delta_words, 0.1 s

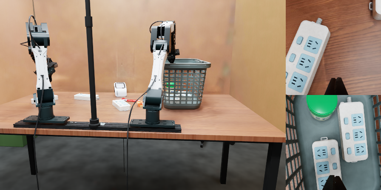R 184 131 1401, 18 92 34, 98 -15 -13, 0. L -591 227 1403, 5 80 60, 96 12 -24, 0. Camera 381, 0 22 97, 100 0 0

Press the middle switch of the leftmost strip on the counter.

R left 33 up 54 near 10 tipaway 6 ccw 2 tipright 1 L left 30 down 6 away 22 tipnear 4 cw 2 tipleft 3
